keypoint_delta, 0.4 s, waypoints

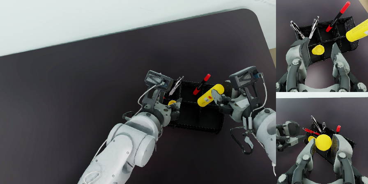R 221 903 270, -52 52 68, 85 26 45, 31. L 98 976 267, 46 62 63, 88 -23 -42, 40. Camera 1164, 0 96 28, 100 0 0

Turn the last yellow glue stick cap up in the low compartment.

R500498500528507516475491487 L514501499480521498488502500
